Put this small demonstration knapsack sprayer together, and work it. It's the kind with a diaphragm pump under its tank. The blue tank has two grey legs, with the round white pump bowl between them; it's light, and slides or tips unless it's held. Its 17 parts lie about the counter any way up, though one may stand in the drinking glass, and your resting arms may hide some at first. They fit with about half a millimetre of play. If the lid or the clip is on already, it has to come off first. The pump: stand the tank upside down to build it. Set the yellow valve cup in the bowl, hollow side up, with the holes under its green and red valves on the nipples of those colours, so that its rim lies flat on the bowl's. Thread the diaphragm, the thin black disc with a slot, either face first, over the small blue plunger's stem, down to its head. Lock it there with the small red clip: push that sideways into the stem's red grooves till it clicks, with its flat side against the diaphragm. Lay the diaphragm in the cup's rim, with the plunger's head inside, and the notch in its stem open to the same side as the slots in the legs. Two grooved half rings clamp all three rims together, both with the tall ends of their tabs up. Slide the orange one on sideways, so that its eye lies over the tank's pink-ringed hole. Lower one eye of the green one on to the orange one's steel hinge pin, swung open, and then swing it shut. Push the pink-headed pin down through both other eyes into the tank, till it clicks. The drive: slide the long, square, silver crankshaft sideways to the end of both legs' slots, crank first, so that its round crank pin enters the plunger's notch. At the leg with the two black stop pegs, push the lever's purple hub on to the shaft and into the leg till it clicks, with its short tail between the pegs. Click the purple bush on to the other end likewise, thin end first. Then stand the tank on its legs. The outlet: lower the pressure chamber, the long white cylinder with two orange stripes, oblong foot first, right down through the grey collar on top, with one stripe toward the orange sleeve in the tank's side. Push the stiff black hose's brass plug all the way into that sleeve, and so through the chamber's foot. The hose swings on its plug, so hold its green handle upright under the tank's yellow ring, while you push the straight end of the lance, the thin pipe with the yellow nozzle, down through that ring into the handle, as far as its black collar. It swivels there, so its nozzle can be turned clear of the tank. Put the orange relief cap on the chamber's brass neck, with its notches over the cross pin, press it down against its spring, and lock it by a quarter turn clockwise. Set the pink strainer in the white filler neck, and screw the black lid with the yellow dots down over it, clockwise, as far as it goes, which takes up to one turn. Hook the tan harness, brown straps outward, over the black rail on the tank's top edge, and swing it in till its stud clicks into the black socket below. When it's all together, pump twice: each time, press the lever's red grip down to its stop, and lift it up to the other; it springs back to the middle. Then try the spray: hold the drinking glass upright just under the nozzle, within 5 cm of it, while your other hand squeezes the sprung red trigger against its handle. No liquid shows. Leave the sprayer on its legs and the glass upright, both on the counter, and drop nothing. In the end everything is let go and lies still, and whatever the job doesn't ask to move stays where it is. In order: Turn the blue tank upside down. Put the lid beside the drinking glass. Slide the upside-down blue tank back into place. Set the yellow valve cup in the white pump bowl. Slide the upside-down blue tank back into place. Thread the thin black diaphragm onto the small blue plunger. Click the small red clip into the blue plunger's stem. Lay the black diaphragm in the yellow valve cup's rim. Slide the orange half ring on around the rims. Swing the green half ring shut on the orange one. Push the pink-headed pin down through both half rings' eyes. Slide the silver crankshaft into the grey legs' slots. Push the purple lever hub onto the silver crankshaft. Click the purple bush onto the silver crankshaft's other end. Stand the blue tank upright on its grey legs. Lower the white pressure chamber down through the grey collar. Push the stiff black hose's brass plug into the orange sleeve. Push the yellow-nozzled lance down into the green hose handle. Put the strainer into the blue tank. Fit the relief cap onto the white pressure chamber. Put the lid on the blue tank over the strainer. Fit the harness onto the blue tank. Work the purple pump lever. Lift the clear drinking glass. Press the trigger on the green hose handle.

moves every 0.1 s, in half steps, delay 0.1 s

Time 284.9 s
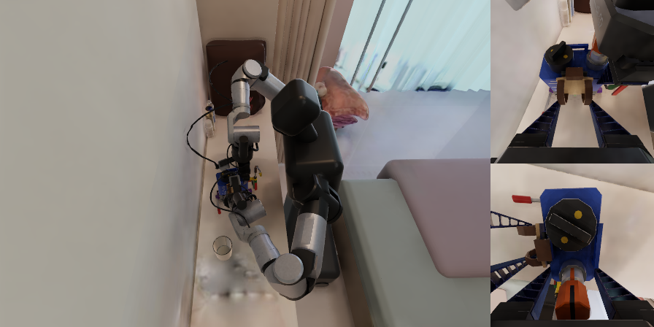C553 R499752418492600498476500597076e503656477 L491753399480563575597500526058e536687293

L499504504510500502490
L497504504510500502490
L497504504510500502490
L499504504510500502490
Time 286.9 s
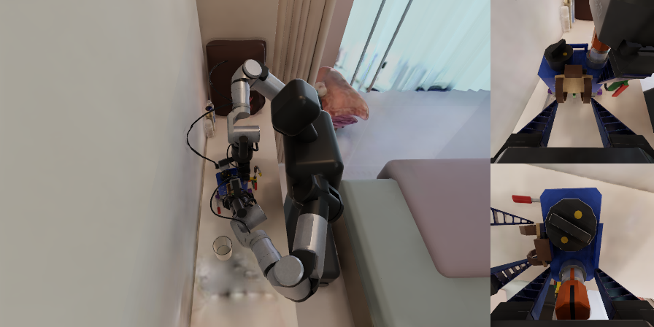C553 R499752418492600498476500597076e503656477 L492753398480558579597499526069e539687292

L473492440486500497490
L436526431473500493490
L404542429467500494480
L398550429464500495486
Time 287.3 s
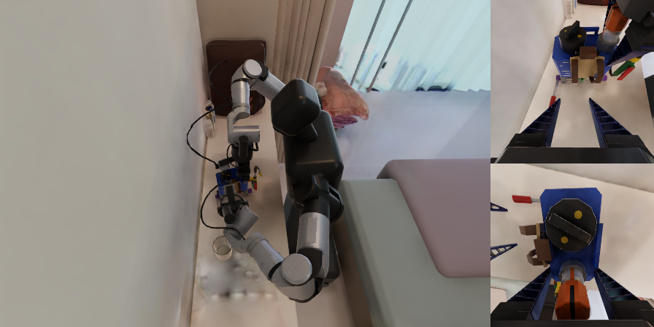C553 R499752418492600498476500597076e503656477 L483757384484572568597499524054e539685292

L434528461480500498492
L473504491e489516506
L495496503
L498496502
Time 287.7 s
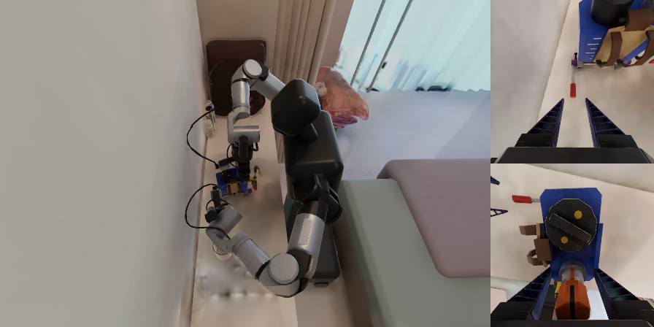C553 R499752418492600498476500597076e503656477 L475761379485578561597500524046e532689294

L496498501
L498498502
L498498502
L498498502
L498498502
L497496504
L497496504
L498498502
L498498502
L498498502
L498498502
L491512515502500500481
L487530526502500500481
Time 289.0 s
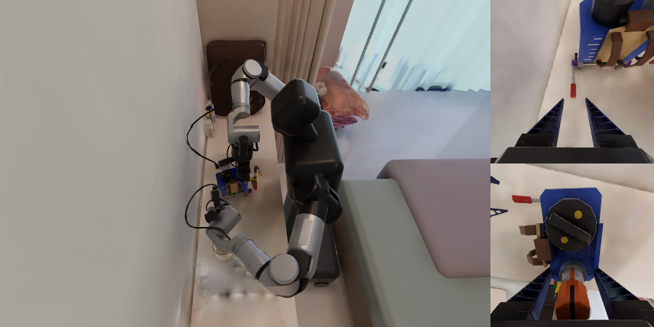C553 R499752418492600498476500597076e503656477 L475762379485578561597500524038e532691295

L488534528502500500489
L491530527
L495520517
L498510510
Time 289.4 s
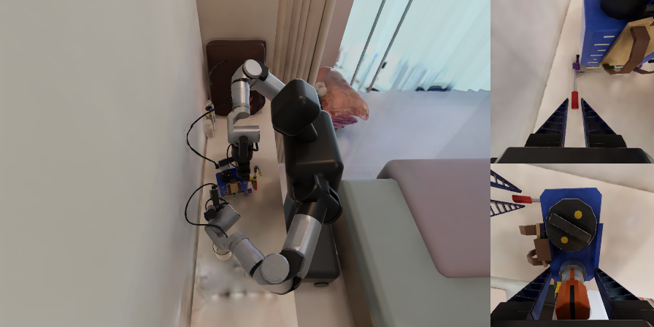C553 R499752418492600498476500597076e503656477 L473768385485577562597500524028e528696297

L495502503
hold
L498500502500500500473
L500500502500500500473
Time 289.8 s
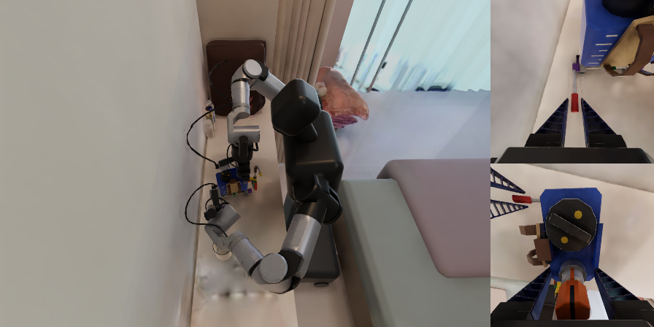C553 R499752418492600498476500597076e503656477 L473769385485577562597500524015e527697297

L500500500500500500486
L500500500500500500487
L500500500500500500487
L500500500500500500487
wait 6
L501510496
L502522492
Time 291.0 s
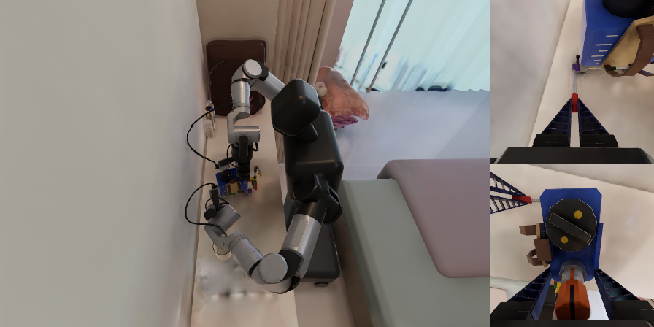C553 R499752418492600498476500597076e503656477 L473769385485577562597500524014e528697297

L502534490
L502538492
L503524494
L505518495
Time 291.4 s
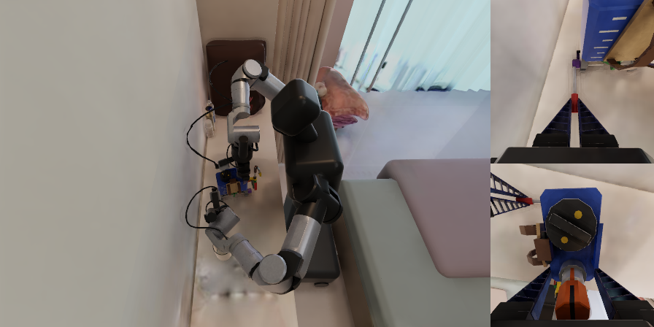C553 R499752418492600499477500597076e503656477 L472773384484576562597501524014e528698297

L505516495
L505516495
L505516495
L505516495
L505516495
L505516495
L505516495
L505516495
L505516495
L505516495
L505516495
L505516495
L505516495
L504496499
L504476503
L500460512
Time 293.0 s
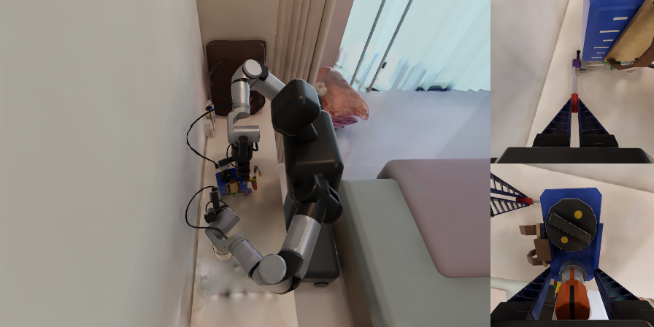C553 R499752418492600498476500597076e503656477 L473771384485577562597500525014e527698297

L496452522
L492450529
L491450535
L493466527
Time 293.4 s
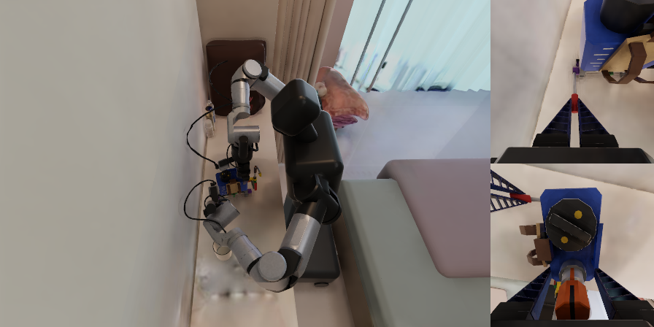C553 R499752418492600498476500597076e503656477 L472764387485578560597499525014e526695298

L497480518
L498488512
L498490510
L498490510
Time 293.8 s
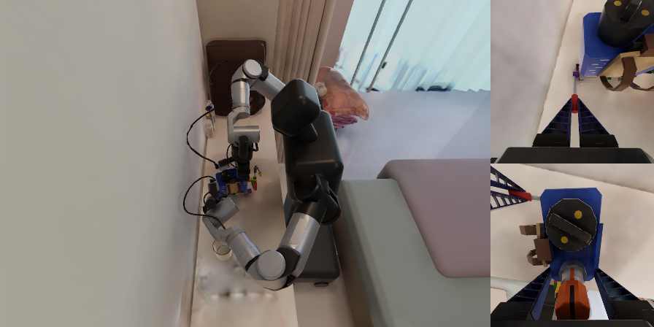C553 R499752418492600498476500597076e503656477 L472763388485578561597499525014e525695299

L498490510
L498490510
L498490510
L498492510
L498494508
L499496506
L499496506
L499496506
L499496506
L499496506
L499496506
L499496506
L499496506
L499496506
L499496506
L503512494
L505526483
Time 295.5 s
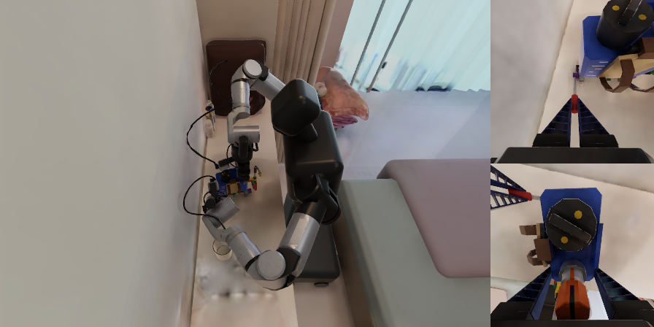C553 R499752418492600498476500597076e503656477 L472762389485577562597500524014e525695298

L507542475
L510556471
L512564472
L510564478
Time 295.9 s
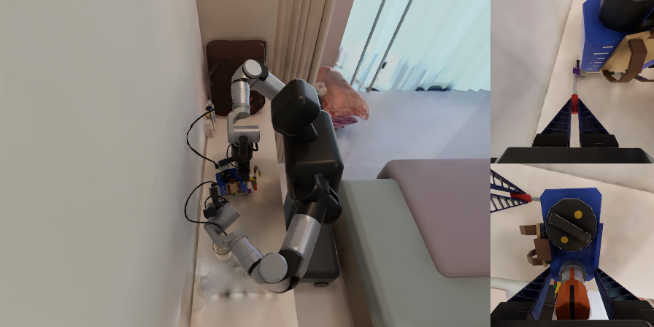C553 R499752418492600498476500597076e503656477 L472769385484576563597501524014e527697297

L509544485
L506524491
L505516493
L507516493
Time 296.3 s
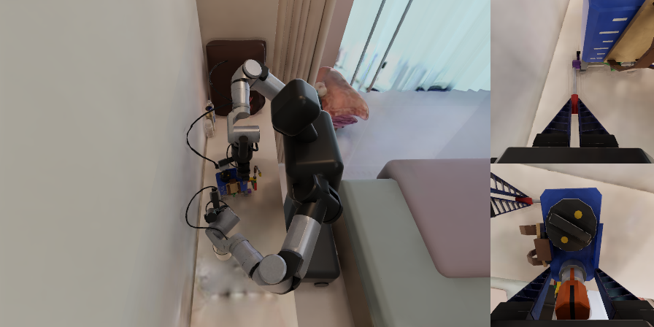C553 R499752418492600498477500597076e503656477 L472773384484576563597501524014e528698297

L507516493
L507516493
L507514493
L507514493
L505516493
L505516493
L507514493
L507514493
L507514493
L507514493
L507514493
L505496497
L504476501
L502462511
L497456516
L494458521
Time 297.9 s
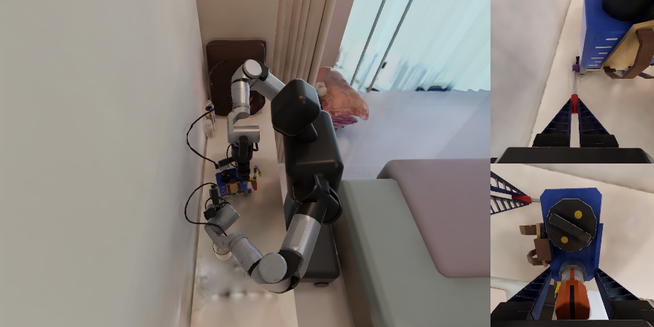C553 R499752418492600498476500597076e503656477 L472766386485577562597499525014e526696298

L493460525
L497476516
L498488508
L499494504
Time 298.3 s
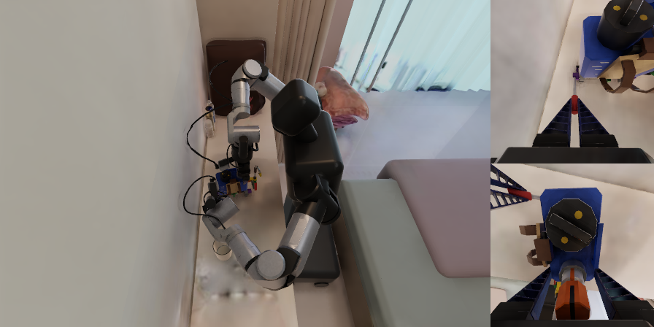C553 R499752418492600498476500597076e503656477 L472762389485578561597499525014e525695299

L499494504
L499494504
L499494504
L499494504
L499494504
L499496504
L499496504
L500496502
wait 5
L502512492
L506526481
L507542475
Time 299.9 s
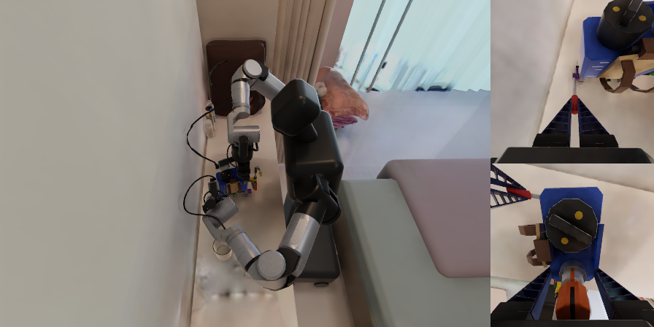C553 R499752418492600498476500597076e503656477 L472762389484576563597501524014e525695298

L510554467
L510548469495498495521
L509538473493498495521
L506526481494498497517
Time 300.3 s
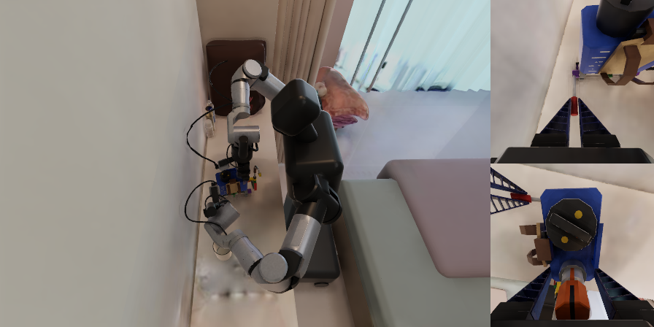C553 R499752418492600498476500597076e503656477 L472766387484575564597501524032e527696297

L505522483494498497500
L507522483495498495500
L507522483495498495500
L505522483494498497500
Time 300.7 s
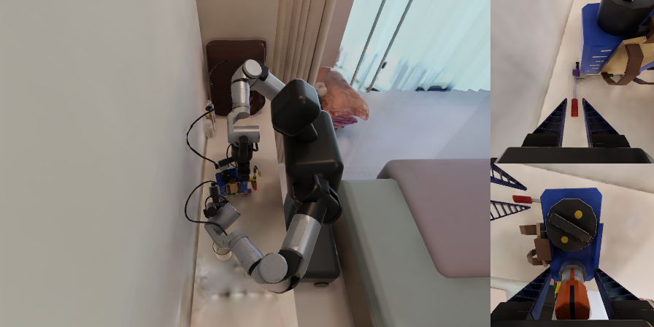C553 R499752418492600498476500597076e503656477 L472766387484575564597501524034e527696297

L506522481494500497500
L508522481495500495500
L509500463493498495500
L512476447493498497500
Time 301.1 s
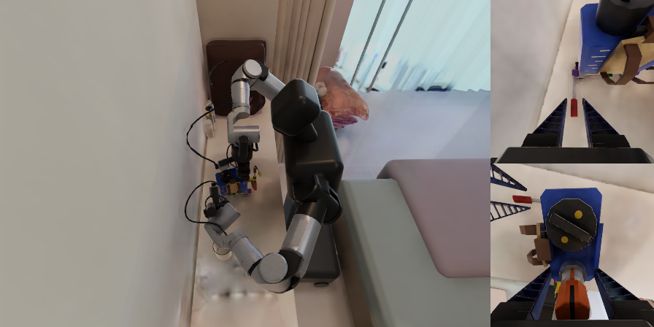C553 R499752418492600498476500597076e503656477 L473765386484575564597500524034e529694296

R502498500 L513446443494498499500
R502494502500496500490 L515430446494498497500
R497494504500484500490 L517450424491494496513
R489496504500474502490 L519476404489490496513
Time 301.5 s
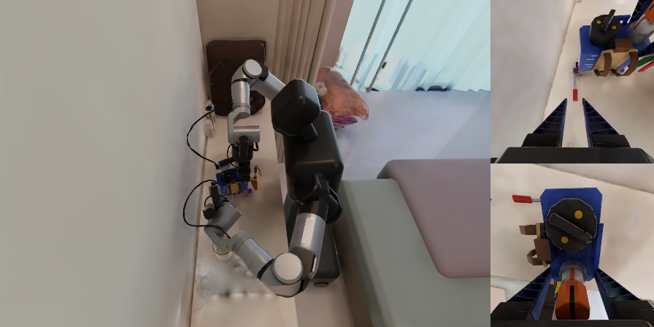C553 R500752418493600498470500595076e503656478 L475749376483576563597501525039e537683293

R484496501500470502490 L527508383485484493527e570444485
R479496502500466502490 L528522373483480491521
R477496504500464502490 L533528370484478489530
R475496503500464502490 L532528368483478491520
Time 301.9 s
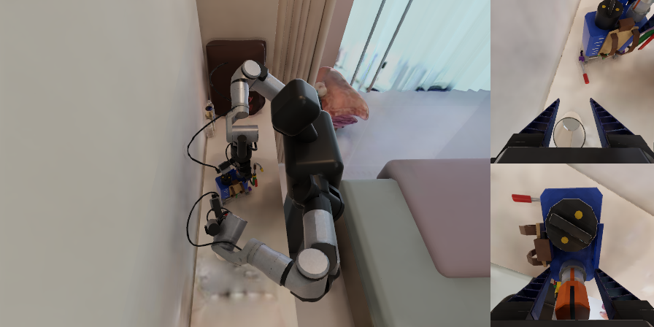C553 R497752419494600496446500584076e502658479 L479748355478581555593501536073e549671292

R475494503500466502490 L530530365483478491530
R475494503500468502490 L532528366484478489521
R475496501498472502490 L523522411489486492512
R478496500498476502490 L516516458493494495500
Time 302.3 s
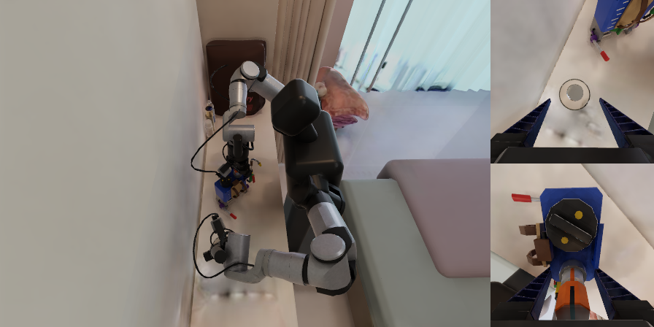C553 R494752419495600494427500568076e501660480 L483750335475585546589501546103e557660295

R484500499500488502490 L512514480497498495500
R490502498 L514514482497498495500
R492502498 L512514482497498493500
R492500500 L511514484497498493500e503508496
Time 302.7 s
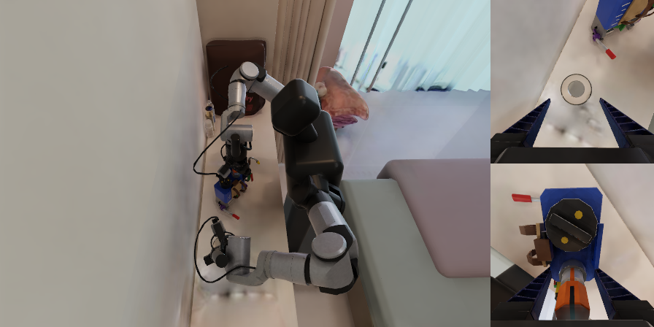C553 R493752419496600494423500564076e501661481 L483751335475585546589501547103e558659295

R492500500 L510512481497498495500
R492500500 L512512482
R492500500 L512512482497498495500
R492500500 L511512484497498495500
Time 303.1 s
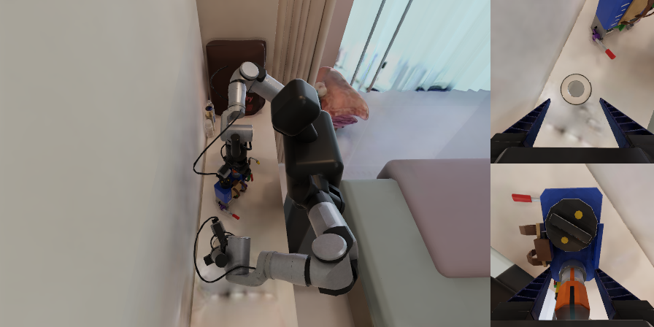C553 R493752419496600494423500564076e501661481 L483751335475585546588501547103e558660295

R492500500 L511514484497498495500
R492500500 L511514484497498495500
R492500500 L512514482497498495500
R492500500 L514514482497498495500
R492500500 L511512484497498495500
R492500500 L511512484495500495500
R492500500 L511512484497500495500
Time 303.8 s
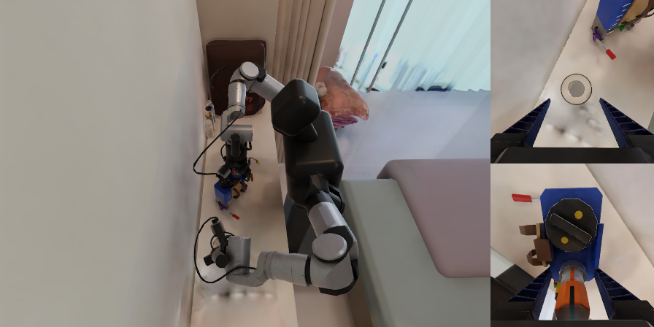C553 R493752419496600494423500564076e501661481 L483751334475586545588501547103e558660295

R492500500 L513514484
R492500500 L512514482497498495500
R492500500 L510512481495498495500
R492500500 L510512481495498495500
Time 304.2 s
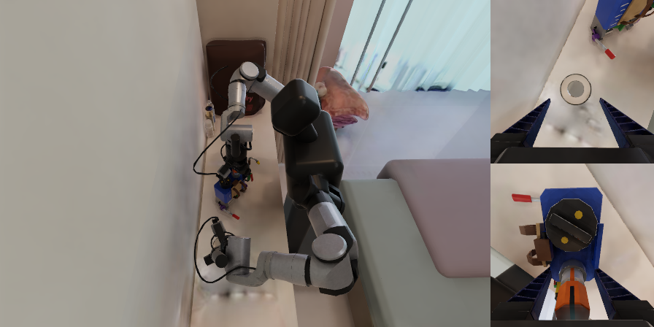C553 R493752419496600494423500564076e501661481 L483751334475586545588501547103e558660295

R492500500 L511514484
R492500500 L513514484
R492500500 L513514484
R494500501 L511532496497482495500
R494500501 L509552506499466496500
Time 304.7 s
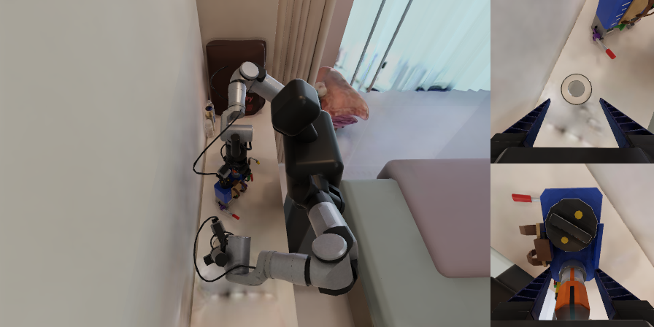C553 R493752419496600494423500564076e501661481 L481752335472586543586502552103e557661294

R494500501 L512560512499480494500
R494500499 L507560507497496493500
R494500499 L499558506497498495500
R494500501 L497558504497498495500
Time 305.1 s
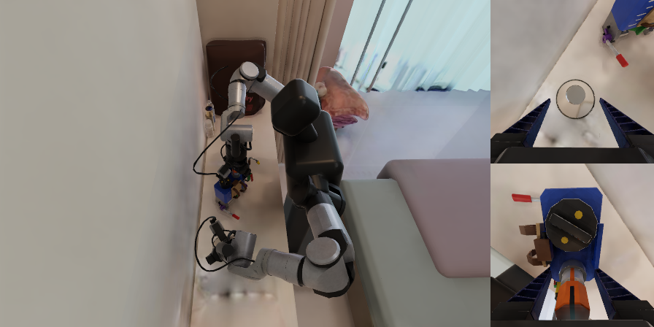C553 R493752419495600494423500564076e501661481 L480761340468585541581501559103e554665293

R496500501500500502514 L504544501497500493489
R496500499500500502505 L506532491497498493489
R496500501500502502524 L507522483495498495494
R496498501500502502517 L510518481495498495500
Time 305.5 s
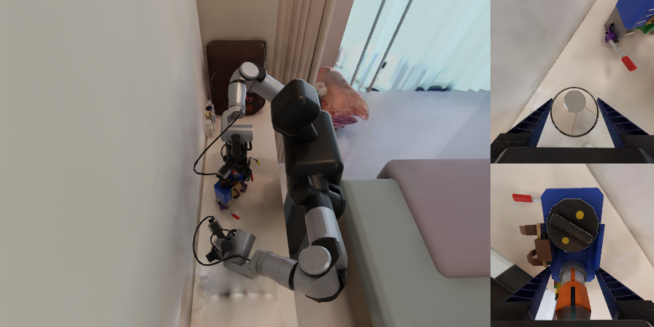C553 R493752419495600494423500563089e501661481 L479765342469585542581500559093e552670291

R496498501500502502511 L512516482
R494498501 L512516482
R495466503 L512516482
R497436506 L512516482
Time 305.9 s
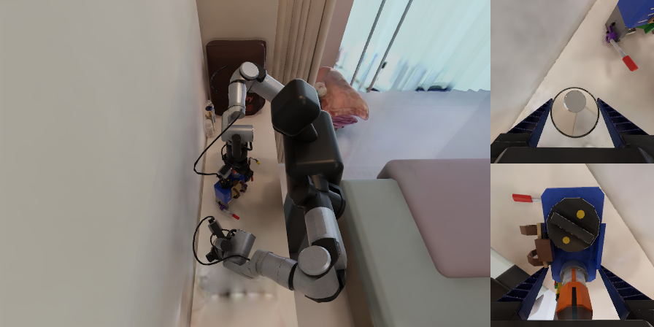C553 R494751419496600494423501564100e502659481 L479765342469586542581500559093e551670291

R493418505 L512516482
R495420505 L512516482
R493450503 L512516482
R492480500 L507512485
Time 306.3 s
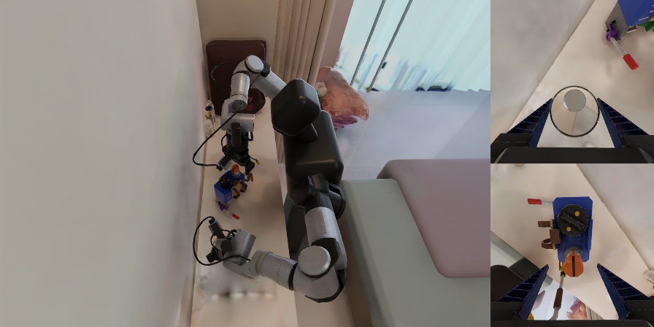C553 R494737420495600493423500564100e505655483 L480767341470586541581500559093e551670291

R493496503 L504506491
R493496503 L503504494
R495496503 L503504496
R496496501 L503504496
R496496501 L503504496
R496496501 L503502496
R493496503 L503502496
R493496503 L503502496
R496496501 L503502496
R496496501 L503502496
R496498501
R496498501
R496498501
R496498501
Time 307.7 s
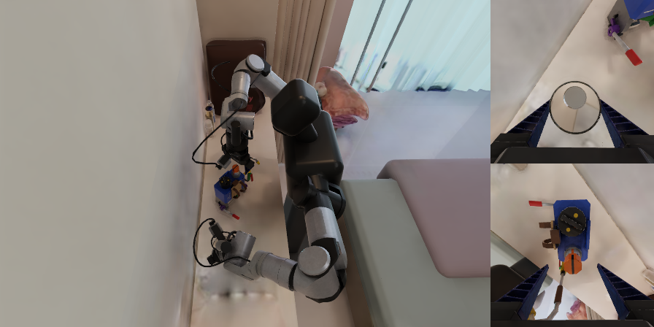C553 R494737420495600494423500564100e505654483 L480767340471587540581500559093e551670291

R496498501
hold
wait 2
R498462510498510498500 L500500500500500500460
R499426516496522497500 L500500500500500500460
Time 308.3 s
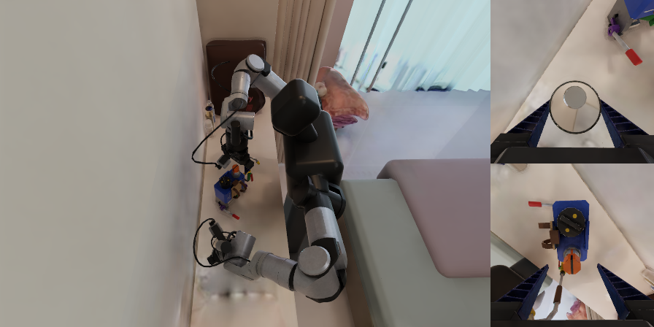C553 R494734421496600494425501566100e507653486 L480767340471587540581500559080e552670291

R492418539487560493500 L500500500500500500460
R491430566480590488500 L500500500500500500460
R488438581478602486494 L500500500500500500460
R493440580478602486494 L500500500500500500460
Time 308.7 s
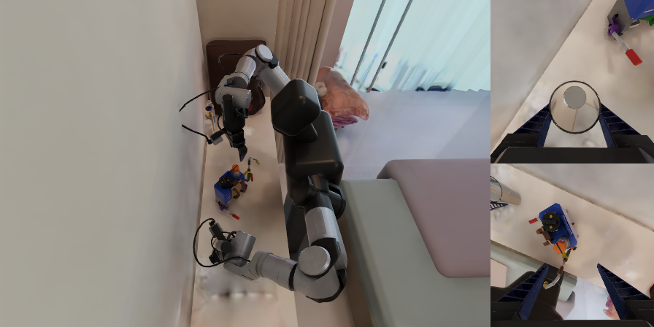C553 R492719432497599484474515595098e517651500 L480767340471587540581500559077e552670291

R496450575477602481492
R499458567476600479495
R501476557472596476494 L502476502
R503486549470592474500 L502450502
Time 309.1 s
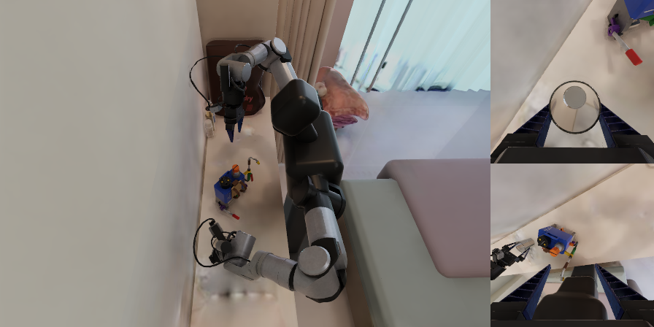C553 R491709447494595469548530583089e533654518 L481766340471587540580499560077e553668292

R506502542467588469494 L517426519
R507508538463588470500 L534418533
R510516532462586466494 L555428555497512493490
R513520527460584462500 L562440569494520487490
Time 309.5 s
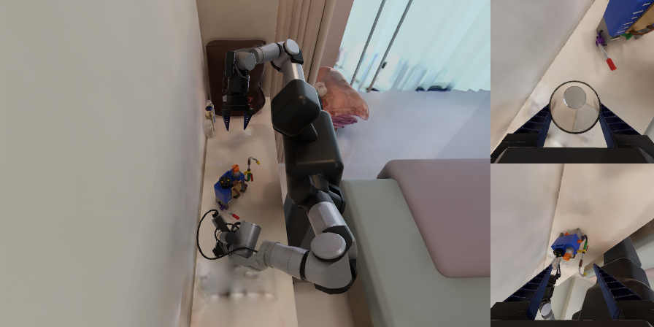C553 R492710455488586451592528526082e551663529 L488752345474588540581498558077e555662294

R519530520460580454495 L570454591494534478490
R522534514458576451500 L574464604491544474490
R525542507455570447495 L568472613495550485490
R529546499452566442500 L559472615500554498490
